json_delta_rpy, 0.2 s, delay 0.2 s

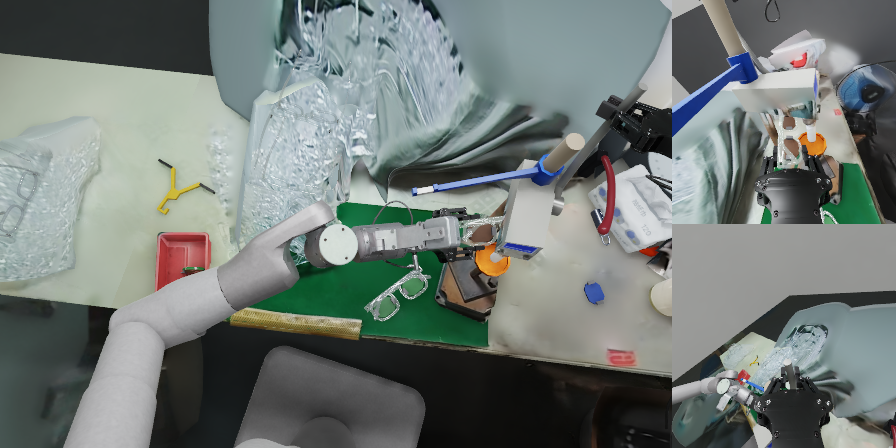R 600 -211 443, 45 85 -28, 75 -53 -40, 16. L 478 -124 192, 44 -84 -31, -90 -40 -19, 45. Camera 195 28 1003, 27 8 -96, 30 -96 0

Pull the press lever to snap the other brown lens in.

{"left": {"position": {"x": -1.7, "y": -0.8, "z": -0.3}, "grip": 0.00}}
